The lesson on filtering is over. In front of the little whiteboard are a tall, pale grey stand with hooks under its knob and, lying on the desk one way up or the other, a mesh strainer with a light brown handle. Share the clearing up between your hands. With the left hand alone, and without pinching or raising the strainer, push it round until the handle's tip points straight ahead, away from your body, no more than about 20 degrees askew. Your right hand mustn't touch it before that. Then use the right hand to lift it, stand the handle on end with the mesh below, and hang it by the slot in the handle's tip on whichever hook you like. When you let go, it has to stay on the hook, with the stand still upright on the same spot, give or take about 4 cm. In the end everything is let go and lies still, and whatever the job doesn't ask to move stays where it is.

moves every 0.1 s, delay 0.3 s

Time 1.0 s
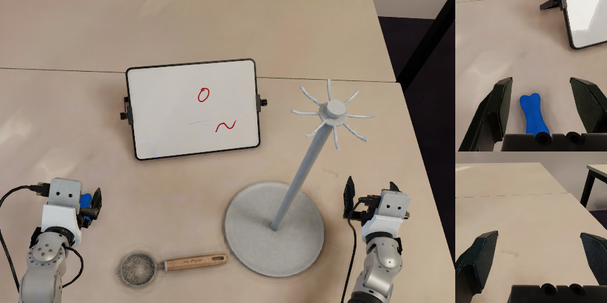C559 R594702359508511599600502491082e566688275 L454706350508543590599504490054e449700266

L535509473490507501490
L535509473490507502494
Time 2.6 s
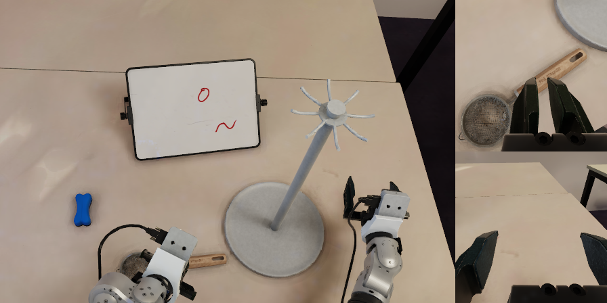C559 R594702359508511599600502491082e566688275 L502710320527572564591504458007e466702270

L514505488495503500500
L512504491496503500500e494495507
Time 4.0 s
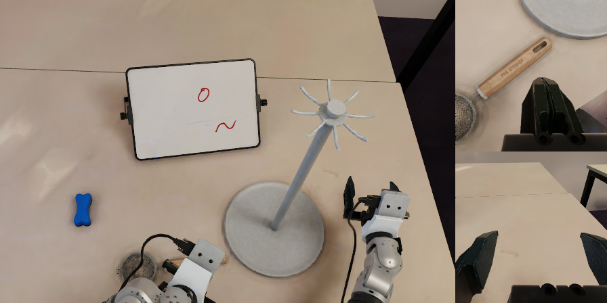C559 R594702359508511599600502491082e566688275 L512712313529577556587502452000e462698276

hold
hold
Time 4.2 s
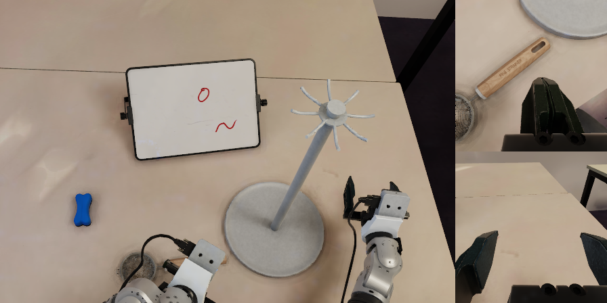C559 R594702359508511599600502491082e566688275 L512712313530577556587502451000e462698276

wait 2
L501515503
L502530506499500499500
L500525508
L499522509
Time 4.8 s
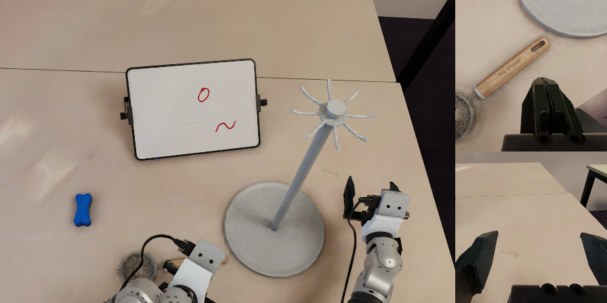C559 R594702359508511599600502491082e566688275 L513713313531578555587500451000e462699275

L500525508
L498522516
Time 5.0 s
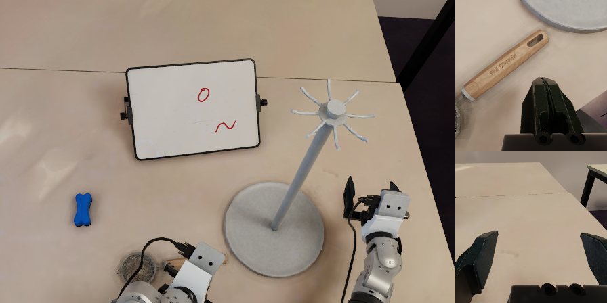C559 R594702359508511599600502491082e566688275 L513717313532579553587498451000e462700273

L498513524
L496505532
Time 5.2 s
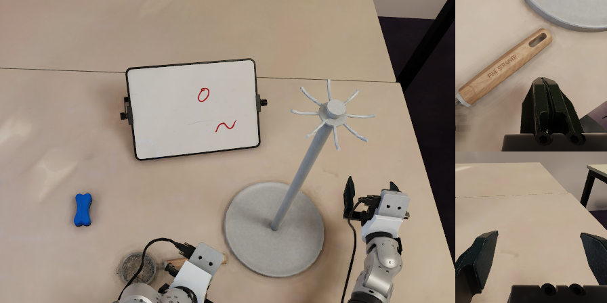C559 R594702359508511599600502491082e566688275 L513722314532578553587498451000e461701271

L494502536
L491500538
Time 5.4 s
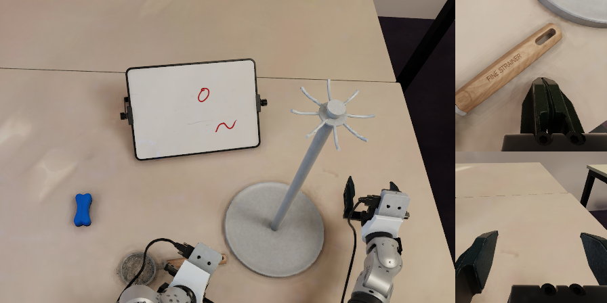C559 R594702359508511599600502491082e566688275 L513726317531579553587498451000e460701272

L489500539500498501500
L485499535501491501500
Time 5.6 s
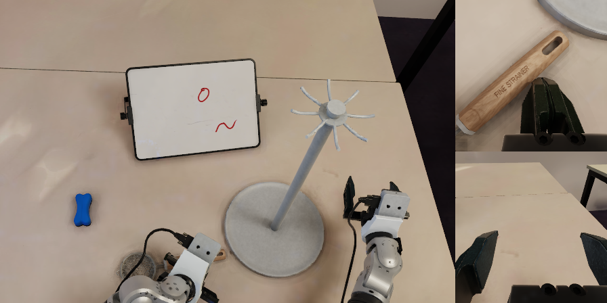C559 R594702359508511599600502491082e566688275 L512727322531578553587499451000e460699275

L483499530501485501500
L481498527501479500500
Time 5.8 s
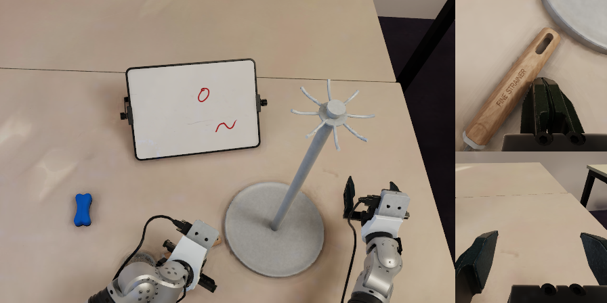C559 R594702359508511599600502491082e566688275 L511727328532579553587498451000e460696278

L479498526501477501500
L476498524501476502500
